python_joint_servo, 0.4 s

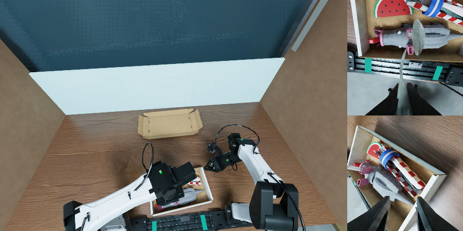R joints -9 81 54 -70 -42 -40, 214 -172 138, 2 68 -73, 47 -65 -59, 29. L joints -68 82 81 -86 3 -79, 82 23 208, -1 -6 -100, 19 -98 6, 7. Camera -45 9 872, 65 -4 -76, -8 -100 -2
right.servo_j([-0.151, 1.411, 0.936, -1.218, -0.733, -0.691])
right.gripper.move(0.029)
left.servo_j([-1.189, 1.426, 1.414, -1.503, 0.054, -1.370])
left.gripper.move(0.007)

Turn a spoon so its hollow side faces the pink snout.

right.servo_j([-0.145, 1.410, 0.915, -1.227, -0.742, -0.708])
right.gripper.move(0.028)
left.servo_j([-1.195, 1.431, 1.443, -1.517, 0.036, -1.390])
left.gripper.move(0.000)
